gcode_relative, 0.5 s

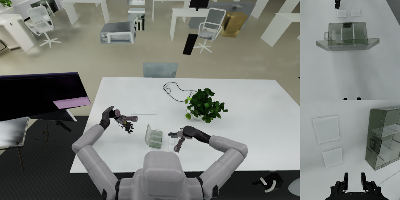R 435 -175 77, 30 38 -87, 21 86 45, 27. L 473 188 154, -10 -47 -87, -98 21 0, 21. Camera -60 59 1201, 64 -4 -77, -3 -100 2

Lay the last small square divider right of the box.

T1 G91 G1 X18.2 Y53.7 Z0.1 A-11.3 B2.5 C0.5 S23.3
T2 G91 G1 X0.0 Y0.0 Z0.0 A0.0 B0.0 C0.0 S20.5
